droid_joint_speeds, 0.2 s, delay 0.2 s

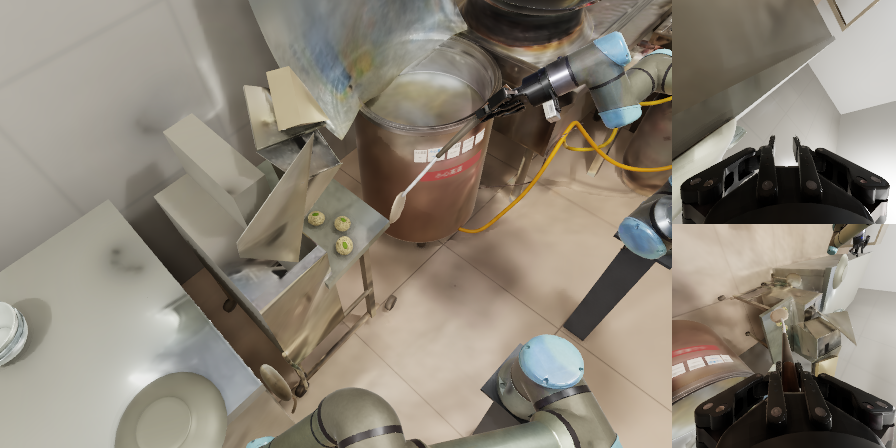R joints 84 -111 130 -154 -53 -328, 465 -56 1053, 61 54 -57, 8 67 73, 24. L joints 150 -21 70 -239 -107 38, 388 1106 867, 71 68 16, -60 49 63, 30. Camera 3 750 1899, 48 -31 -82, -68 -73 -12

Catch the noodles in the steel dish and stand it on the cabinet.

[0.00, 0.00, 0.00, 0.00, 0.00, 0.00, 0.99, 0.18, 0.34, -0.20, -0.66, -0.22, 0.45, 0.65]
